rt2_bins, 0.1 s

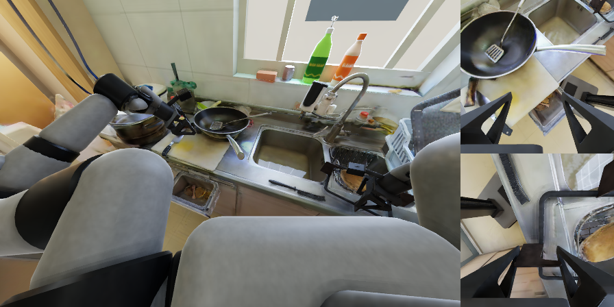R 268 -399 60, 2 17 -99, 77 -63 -10, 65. L 507 228 204, 31 -56 -77, -88 -48 0, 89. Base. Camera 64 62 501, 70 0 -72, 0 -100 0

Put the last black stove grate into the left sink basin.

0 147 135 131 127 122 141 187 128 128 128 128 128 128 3 128 128 128
